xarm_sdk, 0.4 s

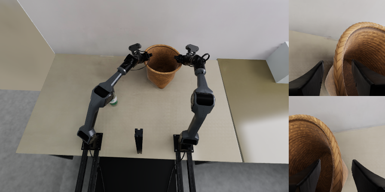R 528 -277 237, 67 23 -71, -1 -95 -32, 50. L 547 -17 227, 72 -29 -62, 2 -90 45, 46. Camera -197 -28 1050, 47 0 -89, 3 -100 2
right.set_servo_cartesian([527.7, -277.5, 236.9, -156.0, -39.1, -16.2])
right.set_gripper_position(428)
left.set_servo_cartesian([547.1, -17.3, 227.4, 144.5, -39.9, 25.9])
left.set_gripper_position(390)

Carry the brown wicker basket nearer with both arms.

right.set_servo_cartesian([534.1, -273.9, 220.6, -156.0, -39.6, -16.7])
right.set_gripper_position(246)
left.set_servo_cartesian([556.0, -25.9, 217.4, 143.0, -40.7, 26.7])
left.set_gripper_position(197)
